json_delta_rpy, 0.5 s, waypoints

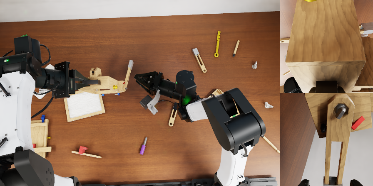R 392 20 112, 43 89 -14, -1 16 99, 31. L 333 188 226, 20 -67 -72, 96 -1 27, 14. Camera 27 32 896, 37 -2 -93, -5 -100 0

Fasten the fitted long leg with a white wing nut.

{"right": {"position": {"x": -5.5, "y": -3.5, "z": 6.0}, "rotation": {"roll": 0.3, "pitch": -1.2, "yaw": 0.2}}, "left": {"position": {"x": -0.2, "y": -0.2, "z": 0.0}, "rotation": {"roll": -0.2, "pitch": 0.1, "yaw": 0.0}, "grip": 0.00}}
